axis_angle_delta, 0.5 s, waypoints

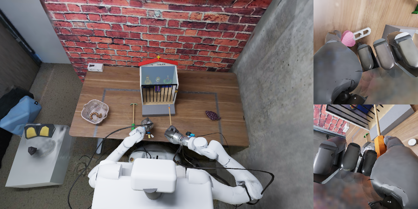R 335 -103 269, 80 5 -60, 7 -100 1, 25, tips -18 -140 246, -17 -174 247, -3 -137 150, 18 -140 143, 34 -152 127. L 420 82 14, 12 30 -95, 93 -37 0, 48, tips -49 138 239, -49 193 239, -19 146 142, 0 151 132, 19 159 122. Camera -95 -1 1457, 46 1 -89, 6 -100 2

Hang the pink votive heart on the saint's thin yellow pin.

right position: 0.0 0.0 0.0; gripper: 0.0; thumb: 0.0 0.0 0.0; index: 0.0 0.0 0.0; middle: 0.0 0.0 0.0
left position: -0.3 -0.3 -0.1; rotation: -0.94 0.33 -0.10 0.7; gripper: 2.3; thumb: 0.4 0.8 -0.2; index: 0.3 -0.8 -0.1
